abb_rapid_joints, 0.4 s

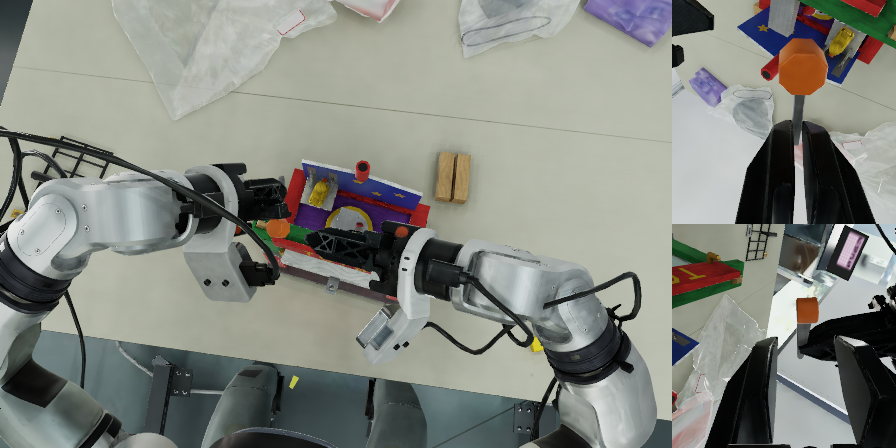R joints -82 -60 32 -5 6 -40 55, 255 15 301, 15 89 -43, -23 46 86, 29. L joints -123 75 -77 4 -16 -39 -73, 296 71 293, 41 -43 -80, -6 86 -50, 4. Camera 141 -16 837, 24 4 -97, 17 -98 0
T_ROB_R: MoveAbsJ [-81.8,-59.7,32.3,-5.2,6.1,-39.6,54.6], vmax, fine, tool0;
T_ROB_R: g_MoveTo 29.3;
T_ROB_L: MoveAbsJ [-123.1,74.5,-77.4,3.8,-16.3,-38.5,-72.9], vmax, fine, tool0;
T_ROB_L: g_MoveTo 4.2;

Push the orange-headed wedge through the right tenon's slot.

T_ROB_R: MoveAbsJ [-83.2,-54.5,34.5,-6.1,1.4,-35.1,53.3], vmax, fine, tool0;
T_ROB_R: g_MoveTo 29.6;
T_ROB_L: MoveAbsJ [-123.1,74.5,-77.4,3.8,-16.4,-38.5,-72.9], vmax, fine, tool0;
T_ROB_L: g_MoveTo 0.0;
